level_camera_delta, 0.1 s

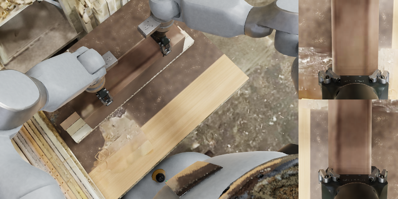R 17 1103 487, -11 99 -4, -67 -5 74, 83. L -175 1105 312, -3 100 3, 67 4 -74, 85. Camera 1246, 0 97 26, 100 0 0

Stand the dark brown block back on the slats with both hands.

R500504500499501500519 L503510489498500500516
